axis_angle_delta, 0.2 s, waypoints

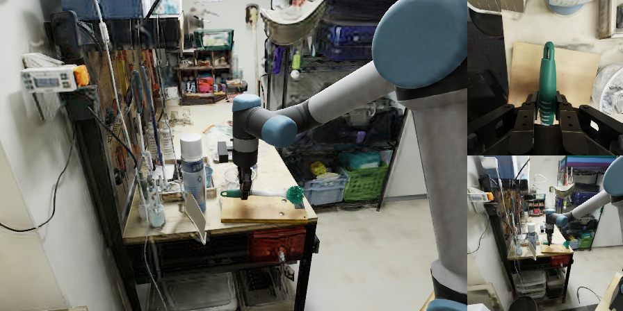R 608 41 76, 3 2 -100, 77 -64 0, 19. Camera 88 599 595, 63 -63 -46, -71 -70 -3

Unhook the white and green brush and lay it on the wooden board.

position: -0.1 0.1 -2.0; rotation: -0.19 0.96 0.19 0.4; gripper: 0.0
